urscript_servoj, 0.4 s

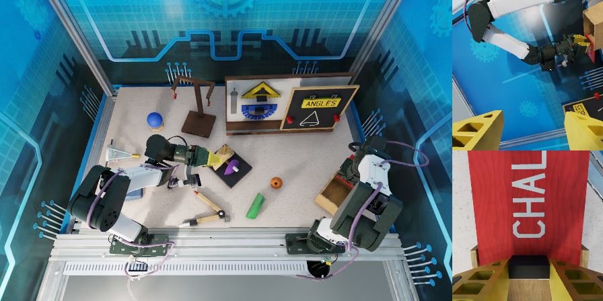R joints -34 77 48 -46 2 9, 216 -454 86, 17 -16 -97, -68 -74 0, 30. L joints -22 89 33 73 78 99, 209 28 259, -23 -97 6, 41 -15 -90, 50. Camera -158 -4 961, 50 0 -87, -1 -100 -1
servoj([-0.5940, 1.3421, 0.8302, -0.8103, 0.0385, 0.1621]) # right
rq_move(173) # right
servoj([-0.3920, 1.5498, 0.5825, 1.2663, 1.3532, 1.7218]) # left
rq_move(119) # left

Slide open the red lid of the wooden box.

servoj([-0.5947, 1.3479, 0.8298, -0.8120, 0.0363, 0.1594]) # right
rq_move(105) # right
servoj([-0.4051, 1.5070, 0.5848, 1.0658, 1.2958, 1.8219]) # left
rq_move(118) # left
